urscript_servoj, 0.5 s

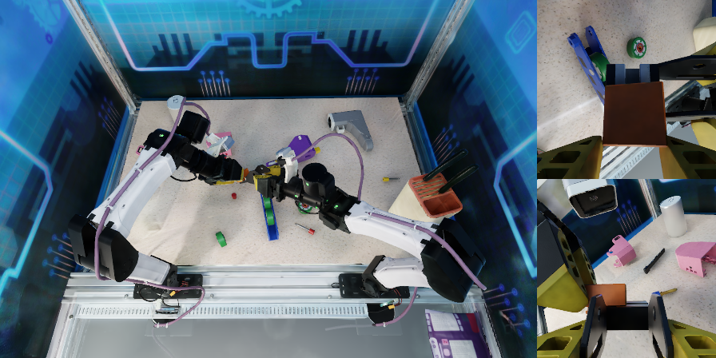R joints 48 72 39 21 -10 22, 254 21 235, 51 83 -22, 73 -55 -40, 40. L joints -22 83 78 -65 38 -18, 247 94 229, 2 -66 -75, -20 -74 64, 36. Camera -164 -8 951, 49 1 -87, 0 -100 -2
servoj([0.8331, 1.2650, 0.6795, 0.3651, -0.1800, 0.3827]) # right
rq_move(146) # right
servoj([-0.3858, 1.4502, 1.3659, -1.1388, 0.6553, -0.3177]) # left
rq_move(156) # left

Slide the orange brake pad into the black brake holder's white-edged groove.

rq_move(181) # right
servoj([-0.3856, 1.4497, 1.3619, -1.1173, 0.6574, -0.3188]) # left
rq_move(137) # left
